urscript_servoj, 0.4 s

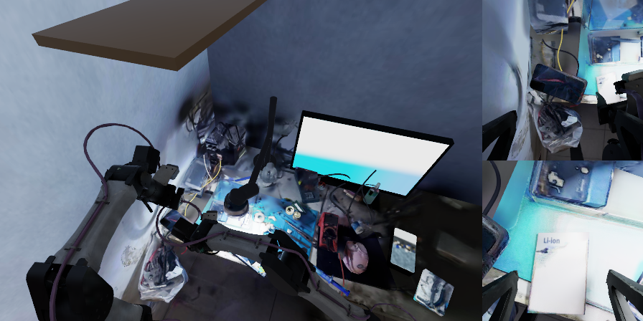R joints 65 147 125 -54 29 61, 306 145 39, 52 -3 -85, 0 -100 3, 81. L joints -4 86 83 -63 5 11, 343 275 240, 39 -11 -91, -26 -96 0, 90. Camera -95 20 879, 69 2 -72, 2 -100 -1
servoj([1.1271, 2.5678, 2.1743, -0.9449, 0.5008, 1.0573]) # right
rq_move(24) # right
servoj([-0.0637, 1.4954, 1.4409, -1.1041, 0.0798, 0.1885]) # left
rq_move(0) # left

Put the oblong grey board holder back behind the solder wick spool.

servoj([1.2538, 2.1573, 1.6242, -0.9109, 0.5748, 1.3158]) # right
rq_move(23) # right
